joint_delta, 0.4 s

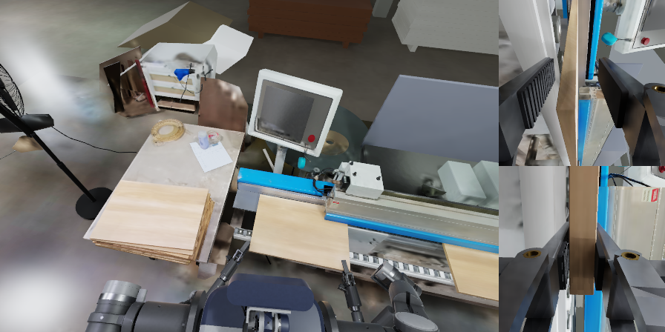R joints -58 66 -56 -82 -56 117 55, 371 -435 32, 99 12 1, -1 0 100, 15. L joints 90 81 -33 -65 135 40 121, 420 62 39, 86 -50 1, 0 2 100, 40. Camera -54 42 1288, 63 3 -78, 8 -100 2

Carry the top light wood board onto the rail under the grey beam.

R496477493511495501528485 L504472499484500500487501
